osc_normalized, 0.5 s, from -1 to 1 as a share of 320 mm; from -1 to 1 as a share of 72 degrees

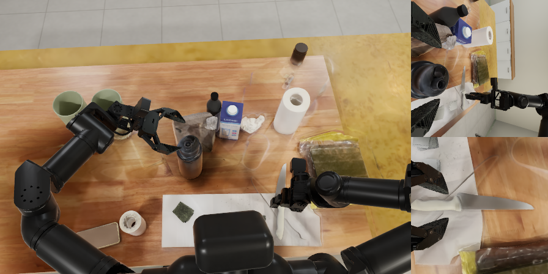R 255 -260 46, -1 0 -100, -22 -97 0, 52. L 471 84 262, -14 -89 -44, -99 16 -1, 95. Camera 8 52 1235, 43 -3 -90, -6 -100 0

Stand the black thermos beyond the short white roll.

[0.001, 0.002, -0.043, -0.002, 0.002, -0.001, 0.07, 0.010, -0.009, -0.051, 0.000, 0.000, 0.000, -0.99]
